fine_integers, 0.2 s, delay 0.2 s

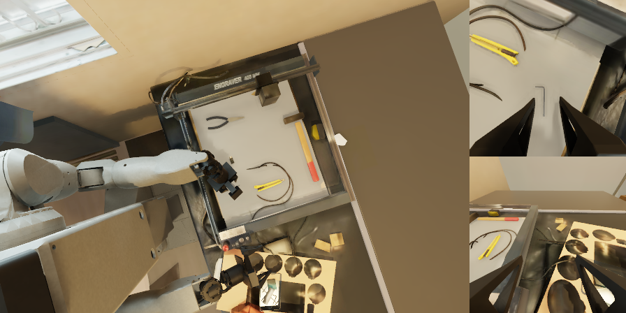R 445 -234 131, 93 3 -36, 3 -100 0, 89. L 408 51 34, 22 -48 -85, -90 -43 1, 42. Camera 441 104 1068, 2 5 -100, 95 -30 0
44460,-23353,13073,-25765,-378,-17576,8900,40791,5099,3404,23417,-14733,6590,4175

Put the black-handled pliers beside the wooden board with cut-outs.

44461,-23355,13088,-25769,-380,-17575,8900,40993,5106,7923,23025,-14494,7315,7441
